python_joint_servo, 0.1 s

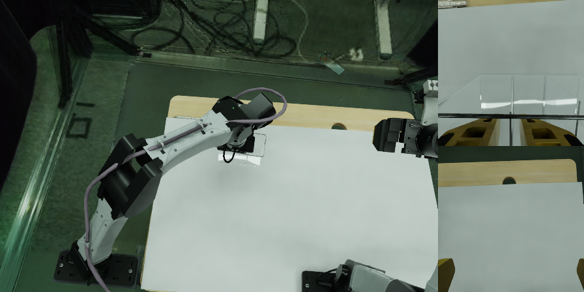R joints -13 76 98 -83 -5 -10, 275 -358 323, 50 -2 -87, -2 -100 1, 94. L joints -47 127 107 -59 -11 -43, 350 -15 78, 28 0 -96, -5 -100 -2, 13. Camera -50 4 923, 42 2 -91, 8 -100 1
right.servo_j([-0.228, 1.324, 1.713, -1.445, -0.089, -0.181])
right.gripper.move(0.094)
left.servo_j([-0.817, 2.219, 1.868, -1.028, -0.199, -0.743])
left.gripper.move(0.013)

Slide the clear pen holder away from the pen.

left.servo_j([-0.815, 2.206, 1.899, -1.056, -0.196, -0.741])
left.gripper.move(0.020)
